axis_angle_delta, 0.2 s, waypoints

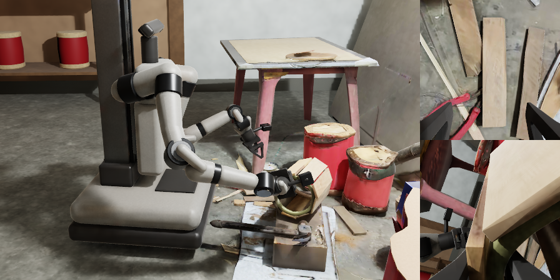R 542 -62 269, 29 95 -6, 36 -17 -92, 22. L 425 325 198, 46 21 -86, 41 -91 0, 61. Base. Camera 444 -1592 957, -12 93 -34, 99 12 0

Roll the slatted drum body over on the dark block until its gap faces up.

right position: 0.8 -0.1 0.6; rotation: 0.32 0.90 -0.31 7.2; gripper: 0.0
left position: 0.0 0.0 0.0; gripper: 6.2
